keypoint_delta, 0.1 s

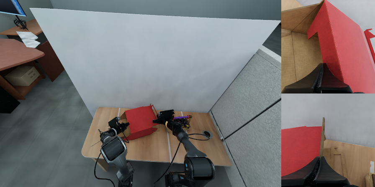R 158 760 486, -36 54 76, 93 18 31, 2. L -83 825 448, 54 50 68, 67 -74 2, 0. Camera 924, 2 72 69, 100 -3 0

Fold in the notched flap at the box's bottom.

R500500500504501501496499499 L506497502500500501500500501
